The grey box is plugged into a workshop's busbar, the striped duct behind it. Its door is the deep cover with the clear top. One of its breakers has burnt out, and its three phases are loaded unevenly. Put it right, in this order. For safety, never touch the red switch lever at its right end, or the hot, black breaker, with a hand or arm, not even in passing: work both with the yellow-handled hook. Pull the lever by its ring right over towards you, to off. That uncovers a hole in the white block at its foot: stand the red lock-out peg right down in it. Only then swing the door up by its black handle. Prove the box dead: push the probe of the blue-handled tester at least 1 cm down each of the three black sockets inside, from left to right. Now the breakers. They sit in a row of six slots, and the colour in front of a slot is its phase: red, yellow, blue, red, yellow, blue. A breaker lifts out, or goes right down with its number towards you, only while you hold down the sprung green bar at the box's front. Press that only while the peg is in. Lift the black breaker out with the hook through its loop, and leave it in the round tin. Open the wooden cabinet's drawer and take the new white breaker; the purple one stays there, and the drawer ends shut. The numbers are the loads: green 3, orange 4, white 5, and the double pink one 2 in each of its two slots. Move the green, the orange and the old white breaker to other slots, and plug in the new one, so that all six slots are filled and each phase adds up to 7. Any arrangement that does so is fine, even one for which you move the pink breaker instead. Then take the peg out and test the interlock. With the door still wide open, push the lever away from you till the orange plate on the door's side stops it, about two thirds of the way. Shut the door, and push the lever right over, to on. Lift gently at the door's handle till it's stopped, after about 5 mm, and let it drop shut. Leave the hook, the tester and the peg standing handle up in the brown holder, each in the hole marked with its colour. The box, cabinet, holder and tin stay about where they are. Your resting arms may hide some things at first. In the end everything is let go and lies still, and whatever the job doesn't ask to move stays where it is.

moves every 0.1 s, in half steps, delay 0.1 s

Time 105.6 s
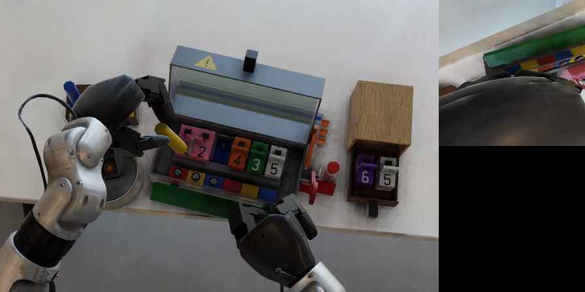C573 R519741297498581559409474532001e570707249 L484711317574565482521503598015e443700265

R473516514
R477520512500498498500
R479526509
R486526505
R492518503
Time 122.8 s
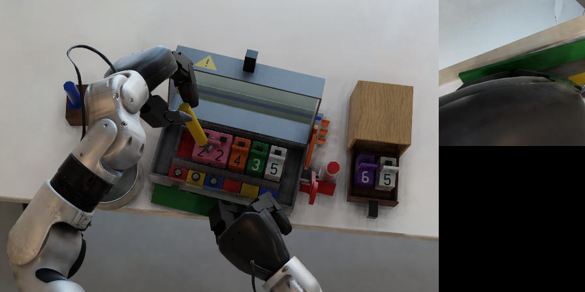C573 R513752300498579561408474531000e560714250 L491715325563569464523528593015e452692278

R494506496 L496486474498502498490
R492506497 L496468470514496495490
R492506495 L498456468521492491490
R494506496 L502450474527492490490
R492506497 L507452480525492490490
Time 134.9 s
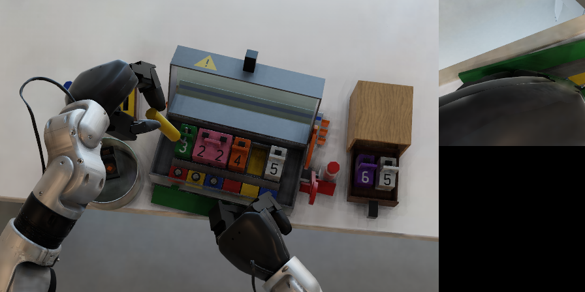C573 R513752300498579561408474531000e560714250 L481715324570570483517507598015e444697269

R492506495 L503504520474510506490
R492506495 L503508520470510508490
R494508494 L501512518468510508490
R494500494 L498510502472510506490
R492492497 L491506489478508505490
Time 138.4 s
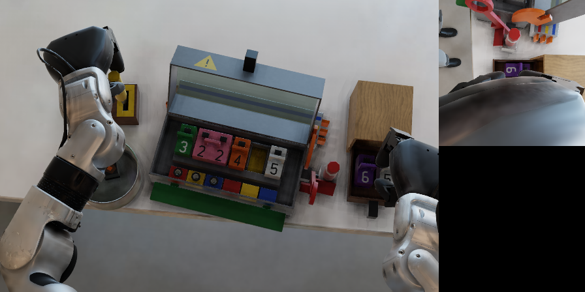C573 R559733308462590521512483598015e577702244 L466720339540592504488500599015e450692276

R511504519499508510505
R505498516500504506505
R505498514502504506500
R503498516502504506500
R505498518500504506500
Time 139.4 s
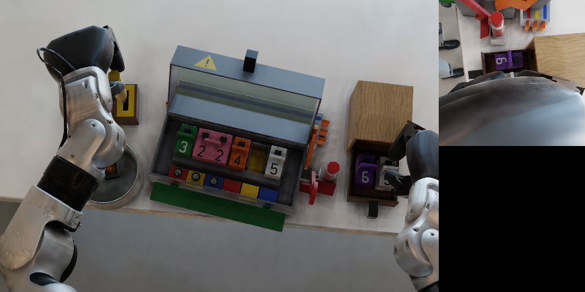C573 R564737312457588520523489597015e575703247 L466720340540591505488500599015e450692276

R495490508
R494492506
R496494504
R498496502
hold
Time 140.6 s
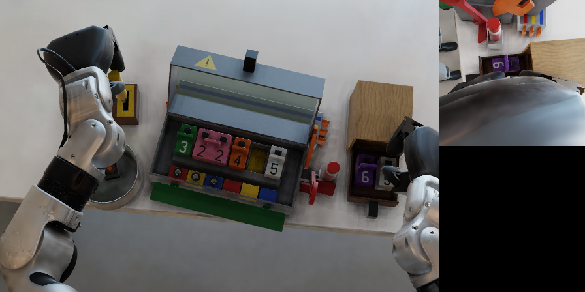C573 R563737313456587521522488597015e575704247 L467720339540591505488500599015e450692276

R504540496 L502510494
R504538496 L502512494
R504526496 L502514496
R502518496 L502516496
R502512494500498496482 L500518498
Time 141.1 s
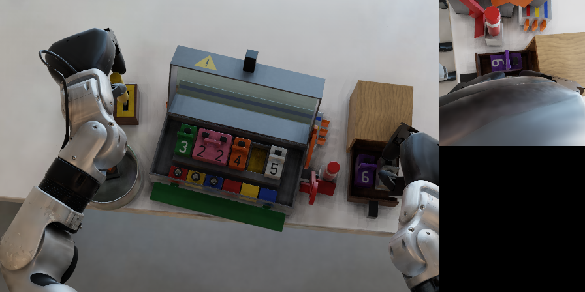C573 R563743313456587522523487597015e573706246 L467721339540591504488500599015e451693276

R502510494500498498482 L498518496
R502508496498498498490 L498520498
R502506496 L498522498
R504504496 L498526498
R504500496 L498528498
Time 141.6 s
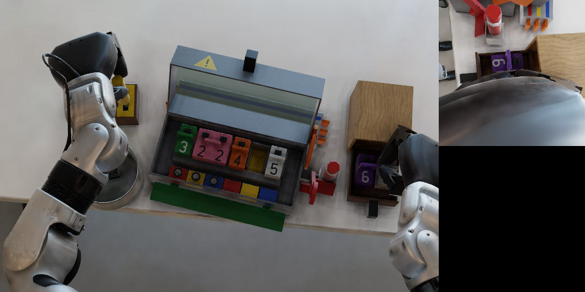C573 R563743313456587522522487597003e573706246 L467724339540592504488500599015e451694276

R504486496 L498532498
R502472498 L498532500
R498460500 L498526498
R498458504 L498518498
R500460506 L498512498
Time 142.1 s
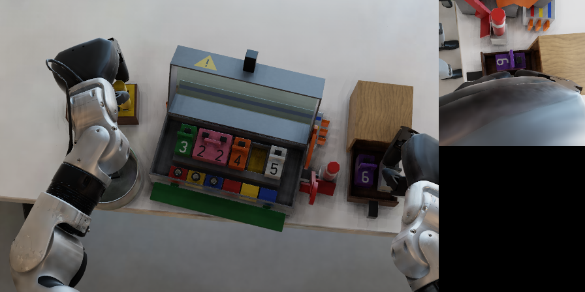C573 R563740312456588519522490597003e574705246 L467729340540591504488501599015e452696275

R500466506 L500510498
R500472506 L500510496
R500478506 L500508496
R500478506 L500506496
R502476506 L500506498
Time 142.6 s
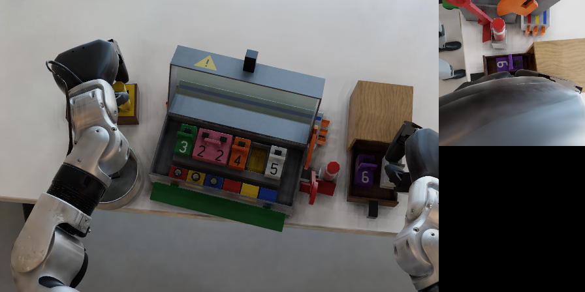C573 R563735312456588519522490597003e576703247 L467730340540592504488501599015e453697275

R502474506 L500506498
R502476506 L500506498
R500482506 L500504498
R500488506 L500504498
R500490506
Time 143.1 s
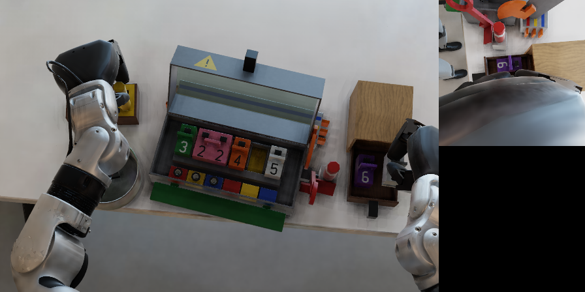C573 R563733312456588519522490597003e576702247 L467730340540592504488501599015e453697275

R500490506
R502492504
R502496504
hold
hold
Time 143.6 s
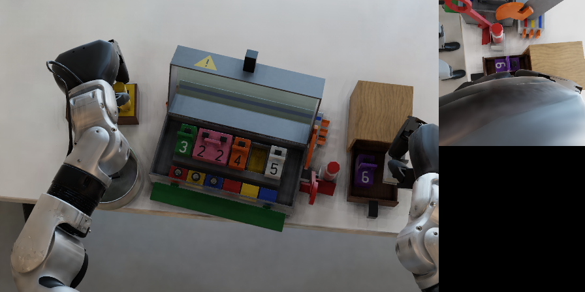C573 R563732312456588520522488597003e576702247 L467730340540592504488501599015e453697275

hold
hold
R500490500 L500502498498500500526
R498480500 L500502498498500500526
R490468501 L500502498498500500520
R484464501500498500500 L500494502502500500514
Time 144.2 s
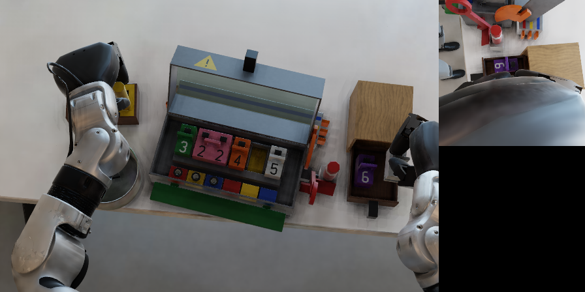C573 R563729313456588521522488597003e577701248 L467731339540592503488502599024e453697275

R466470502496494500500 L496478502502500500510
R452480503492490501500 L492464503502500500508
R436484506490486501500 L492454499504504502506
R426488505486484501500 L494450496506508502506
R436494502488488501500 L498458498506508504505
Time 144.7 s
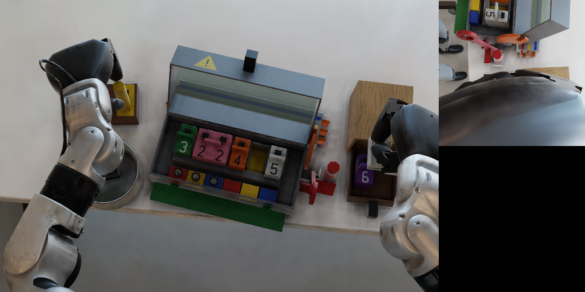C573 R554722315455588516515489598003e575698255 L465727338540592503488502599031e450696275

R436498500486488501500 L506472494508514505505
R430498501484486499500 L509480487510520507505
R424494503484484499500 L511482485513524509505
R426502501482486497500 L515486483515528511505
R424504499482486497500 L517488483517528511505
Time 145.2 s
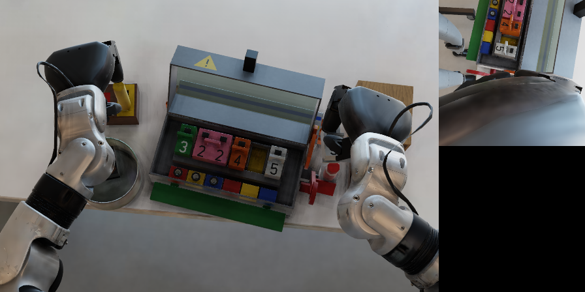C573 R537718317453588503503498600003e568695267 L466723335537593502501498600031e446695272

R428504499484486497500 L517488483517528511500
R430508499482486495500 L521488483519532511500
R426510497482486495500 L521492479519536515500
R450510497486490497500 L515492485515526511500
R466516494488494497500 L517492483517526511500
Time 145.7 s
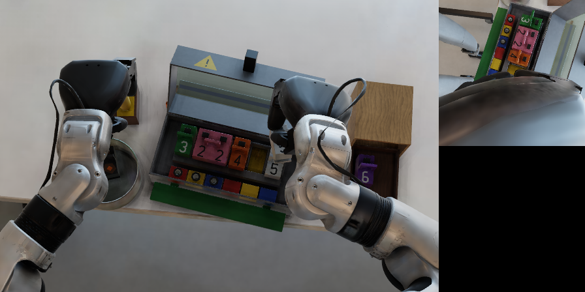C573 R521718317454588489491508599003e558691276 L469724330530595503524489597031e441696267

R470518496490494499500 L519496481519532511500
R472518496492494499500 L522500473521538515496
R484518497494496498500 L526500472521540515500
R492512499 L526504472521540515493
R494508496 L526506472521542515494
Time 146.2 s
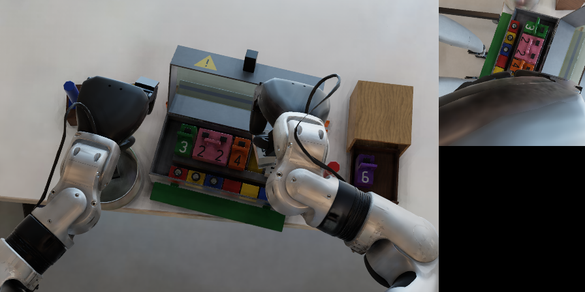C573 R516721317456588483489513599003e553692277 L474725324522597508548482586031e437695262

R496506494 L524510472521542515491
R496506494 L524512472521542515493
R496506494 L524516472519540515491
R496504494 L524518470519540515493
R496504496 L524522468519540515490
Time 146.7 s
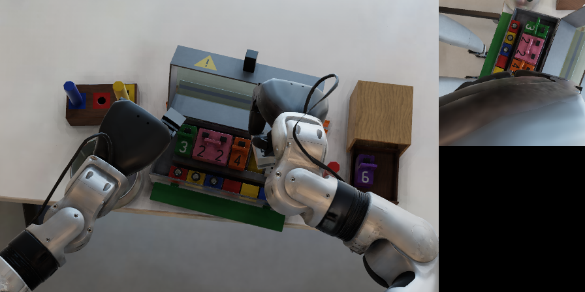C573 R516721317456588483488514598003e553692277 L479729317515598515574478564021e435695258

R498502498 L524526468519540517493
L524528468519540517493
L522532471519540517495
L520536471517540515495
Re496510496 L520540469517540515500
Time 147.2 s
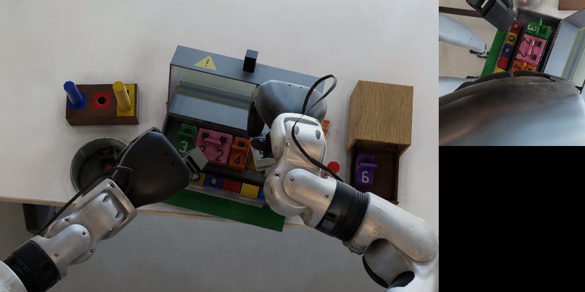C573 R515721317456588482488514598003e553692277 L484735310511596525592481535008e435696257

Re496510496 L518542471515536515495
R502496504 L516542473513532513500
R500496504 L509544481509520509500
L501542490504510506500
L498530496
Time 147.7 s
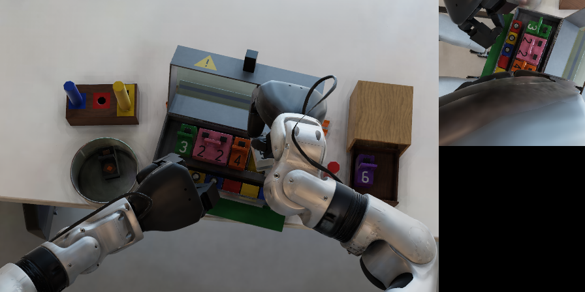C573 R515722317456588481488515598003e552693277 L488744305509594532599487511000e437698257

L496524500
L496520500
L496518498
L496518498
L496520498
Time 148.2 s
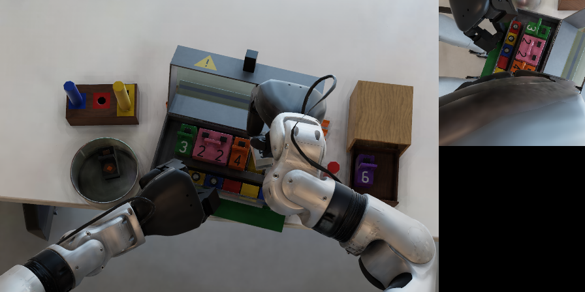C573 R515721317456588482488514598003e552693277 L489749305509594533599487509000e438701257

L494520498
L494518498
L494516498
L494512498
L494508498
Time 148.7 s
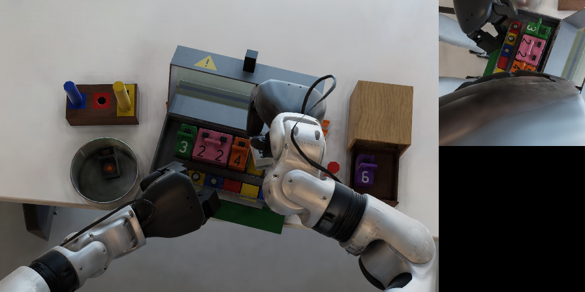C573 R515721317456588482488514598003e552693277 L489751305509594533599487509000e440702257

L496506498
L496506498
L496506498
L496506498
L496504498
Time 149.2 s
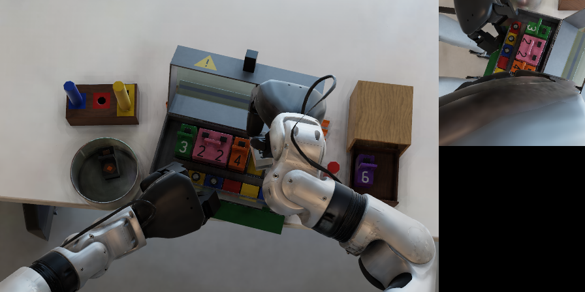C573 R515721317456588482488514598003e552694277 L489752305509594533599487510000e440703257

L496504498
L496502498
L496502498
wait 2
R500502500504502502500
R502502498508504501500
R500504498518508501500
R500504500524510502500
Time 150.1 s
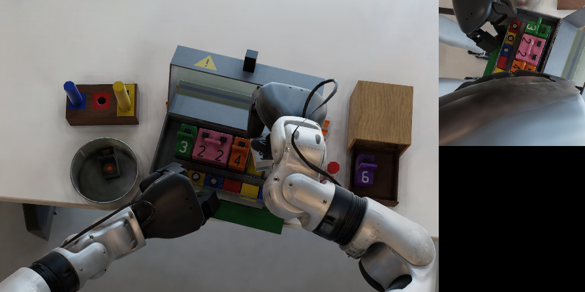C573 R515722316455588485489512599003e552695276 L488752305509594533599487510000e440703257

R500510500526514500500
R500508500526516500500
R500510502520520499500
R502514502516524499500
R502516502514528499500e467530482
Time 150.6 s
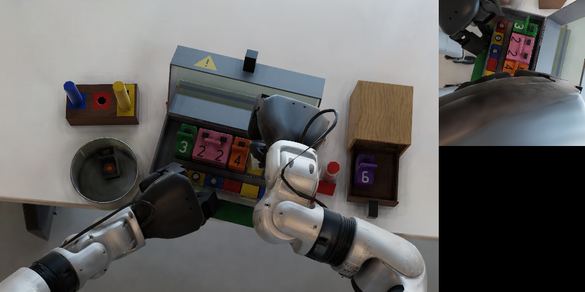C573 R515725316453588505502496600003e550701272 L488752304509594533599487510000e440703257

R506520502512530497500e463532480
R506516504512528497500
R508514505510524495500
R506512502506516498500
R504512502504510498500
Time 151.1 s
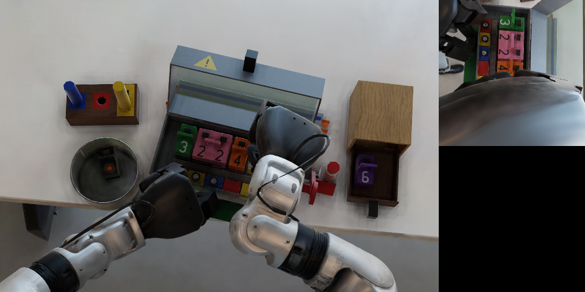C573 R515729317456588520521489597003e543707269 L488752304509594533599487510000e440703257

R502514500502506498500
R500516500502504498500e478522475
R500514498502504498500e478522475
R500508500
hold
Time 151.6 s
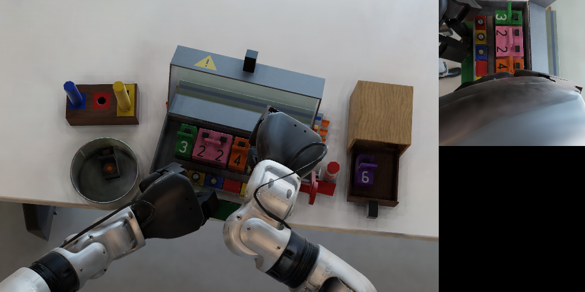C573 R515732317457587523527488596003e539710265 L488752304509594533599487510000e440703257

R496502498
R496502498
R494502496
R494502498
R496502498
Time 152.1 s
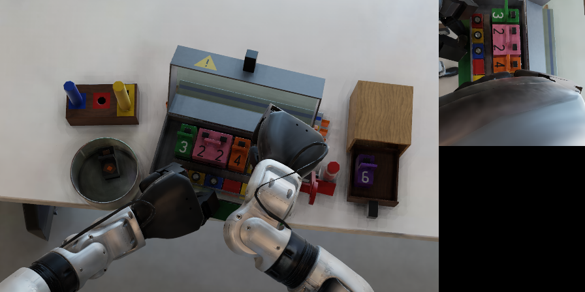C573 R516732317458587524527487595003e539710264 L488752304509594533599487510000e440703257

hold
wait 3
R498500500
R498502498
R496502498
R496504498
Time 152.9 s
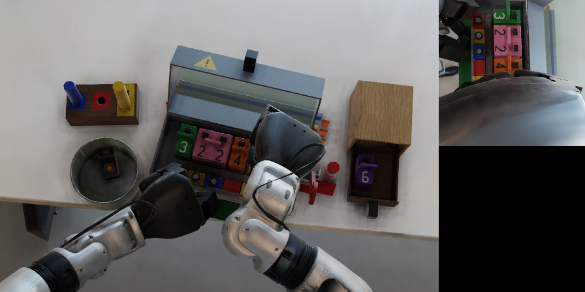C573 R515732317458588524526487596003e538711264 L488752304509594533599487510000e440703257

R496506498e481510485
R498508500e481512481
R504506504500504498500
R506506506
R502510502
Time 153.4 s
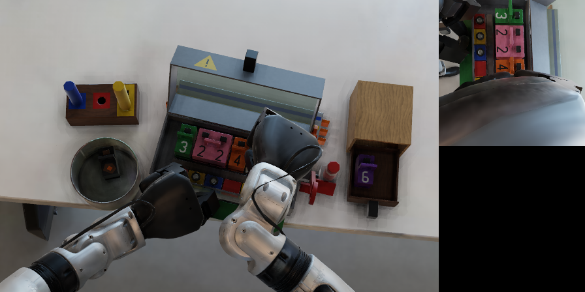C573 R514734316458588523527487596003e536712261 L488752304509594533599487510000e440703257

R502508502e495504492 Le500500500
R500510500
R500506500e498502496 Le500500500
R500508502
R498506500e502500500 Le500500500
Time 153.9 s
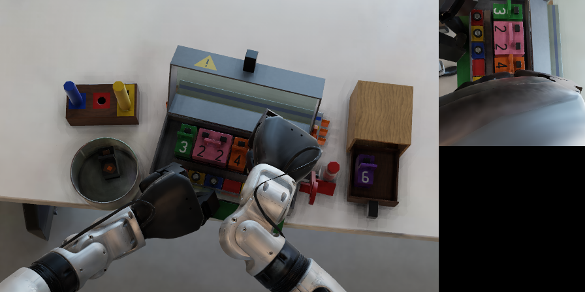C573 R515736317459588524528487595003e535713260 L488752304509594533599487510000e440703257

R498512498
R498508498e502500500 Le500500500
R500506500
R498508498
R498504500e502500500 Le500500500
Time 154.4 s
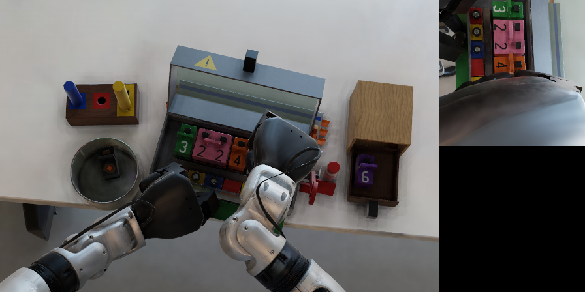C573 R515737317459588524527487595003e535713260 L488752304509594533599487510000e440703257

R498506498
R498506498
hold
hold
hold
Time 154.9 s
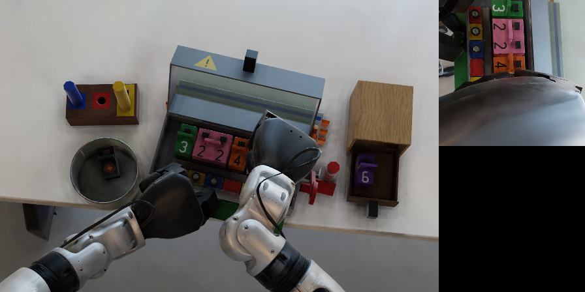C573 R515738317459588525528486595003e535713260 L488752304509594533599487510000e440703257

hold
hold
hold
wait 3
R500502498498500500521
R500502498498500500521
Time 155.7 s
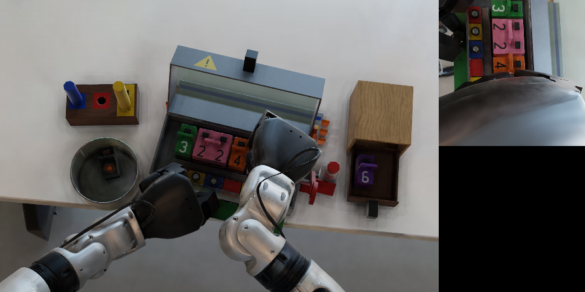C573 R515738317459588525528486595003e535713260 L488752304509594533599487510000e440703257

R500500498500500500515
R502492504504500500511
R502476504504494500508
R502462504504488500507
R504444504506482500506 L500490500
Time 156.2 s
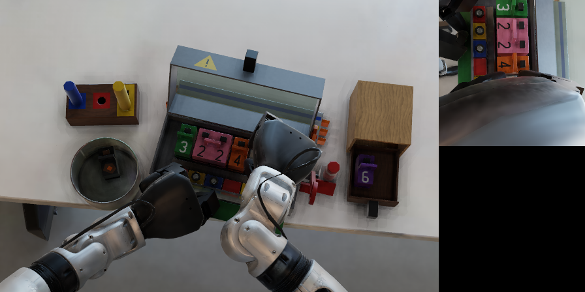C573 R515738316458588521525489596013e537713260 L488752304509594533599487510000e439702257

R504434502506476500505 L500480500
R516436499508480495505 L504456502
R526444494510484493505e534496504 L512434505501502492500
R543450487515488489505e541504487 L511432513501498488514
R559448484521490485505 L511436521499494486506
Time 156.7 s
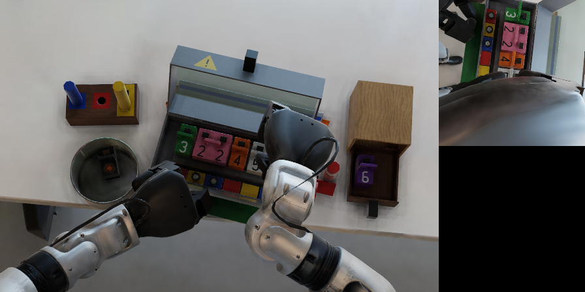C573 R519727315458589518510485598014e547710264 L485748304504595530599492512000e437699257

R552454491519494487505 L518446523501494484505
R549466481519494489500 L514446529501490482508
R556476470521494487500 L508448536499486480508
R568474466525494486500 L505444542497484480507
R564482466527494486496 L503442544497482478511
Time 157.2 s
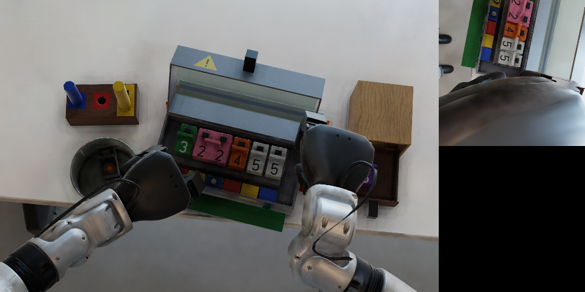C573 R532721309467591526502473596014e559711256 L483741308504597525597490523002e435695257

R564494462527494488500 L497444544495478478511
R562502460525496488500 L497442546495476478509
R556510464527498488495 L499442544495476478513
R552520469529500490500e519492397 L499442544497476478512
R552530469529500490500e512486399 L499444542497476478510
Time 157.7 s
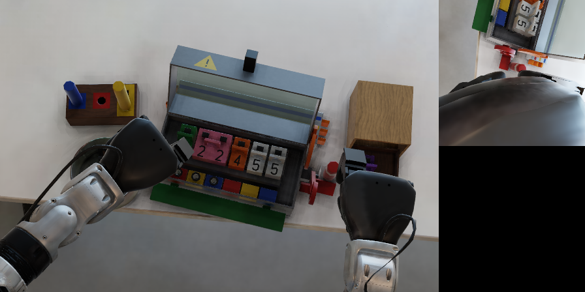C573 R545725299476589540495458591013e570710237 L479734314508598516590486541010e435693259

R548536475529502488500 L497444544497474478514
R545546481527504488500 L497446542499474480513
R543556481523506488500 L497446542499474480510
R539566483521508489490 L499448540499476478513
R533574486519508489490 L501448540499474478512
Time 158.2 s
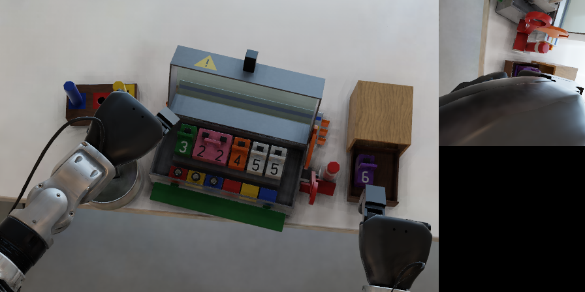C573 R554736293483581556493442581008e570709221 L475728320513599509578485560019e435692261

R529576488517508491500 L500450538499476478510
R527570488511508491500 L499450540497470478514
R524560492509508491500 L495450542494466476512
R520536495506506494500 L493454543492462474514
R516516495 L491458543492462474511
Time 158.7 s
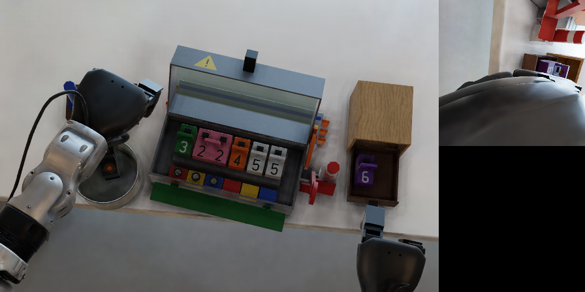C573 R557750292490574566493433574000e564713220 L472724325521598501561486578029e436691263

R514502495 L491462543492460474509
R512500497 L491466543492460474507
R512500497 L491472541492460476506
R512500497 L489478541492460476506
R508502495 L489484541492460476505
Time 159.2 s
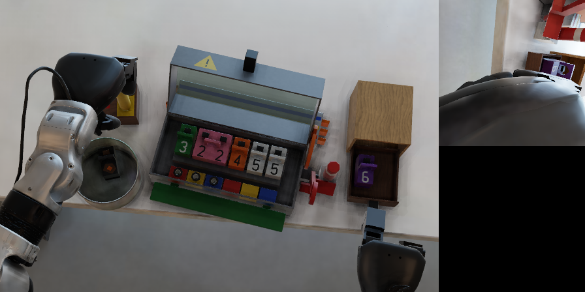C573 R558751292491574567493433574000e563713221 L467723331534594495533492594034e439692267

R506502498 L489486541495462478505
R504502498 L494484532499474484505
L498484528501480488505
L502486528503482488505
L504486530503482488505
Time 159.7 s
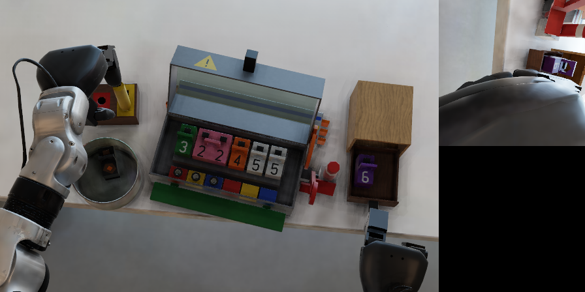C573 R559752291492574567493433574000e563713220 L464725334544590494511501599035e443693270

L502484530503484490505
L504480526505488492505
L506484524505488492505
L506486524505488492500
L508484526507490492500
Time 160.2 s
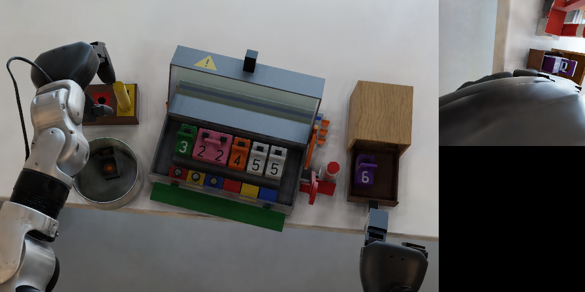C573 R559752291492574567493433574000e563713220 L462727336549587494500506600035e446693272

L510478523510494495500
L511474521512498497500
L513472521512500497500
L515474521512502497500
L515474521512502497500
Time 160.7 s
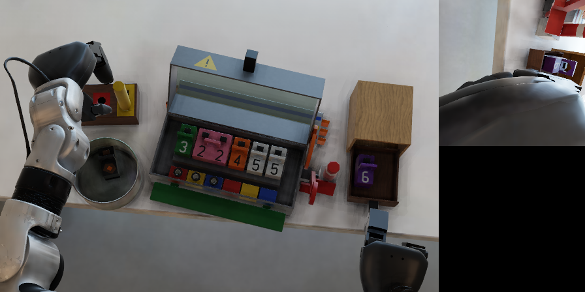C573 R559752291492574567493433574000e563713220 L462728337551586495496508600035e447694273

L511480513510500497500
L507488508506500500500
L506492504
L502496502
hold
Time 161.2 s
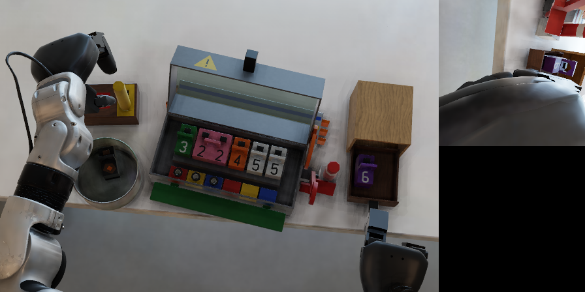C573 R559752291492574567493433574000e563713221 L463725339552586499497503600035e447693274

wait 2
R500500504 L504508502
R501500510 L508516501
R501498518 L514528501
R502498524 L516538499
R502500532 L510536497
